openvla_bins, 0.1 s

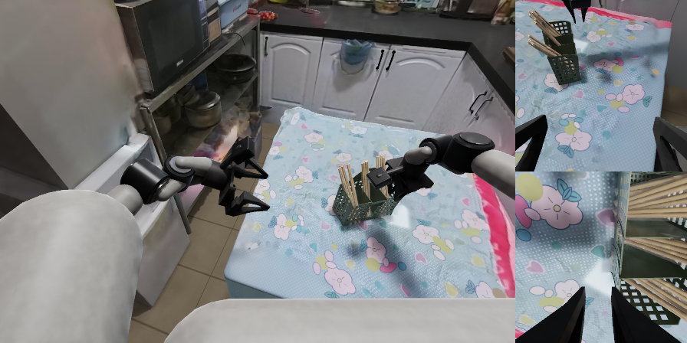R 376 62 697, -1 69 72, -27 -70 66, 21. L 13 42 569, 89 31 33, 0 72 -70, 89. Base. Camera 717, 0 -70 -71

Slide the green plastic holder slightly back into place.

137 132 123 128 129 129 63 128 128 128 128 128 128 252 128 128 128
